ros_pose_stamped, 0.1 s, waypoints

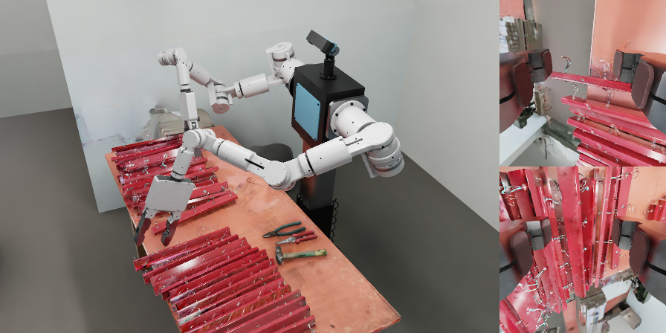R 514 -255 176, 3 43 -90, -2 90 43, 100. L 793 153 79, 45 8 -89, -88 -13 -45, 101. Camera 871 1474 1298, -28 -78 -56, -94 34 0
right_pose: {position: {x: 0.5143, y: -0.2551, z: 0.1762}, orientation: {x: -0.009, y: 0.976, z: 0.219, w: 0.018}}
right_gripper: {position: 0.0996}
left_pose: {position: {x: 0.7933, y: 0.1534, z: 0.0787}, orientation: {x: -0.736, y: 0.636, z: -0.146, w: 0.181}}
left_gripper: {position: 0.1009}

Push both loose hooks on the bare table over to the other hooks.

right_pose: {position: {x: 0.5122, y: -0.2535, z: 0.1751}, orientation: {x: -0.013, y: 0.976, z: 0.219, w: 0.017}}
right_gripper: {position: 0.1010}
left_pose: {position: {x: 0.7915, y: 0.1589, z: 0.0671}, orientation: {x: -0.734, y: 0.634, z: -0.152, w: 0.193}}
left_gripper: {position: 0.1011}
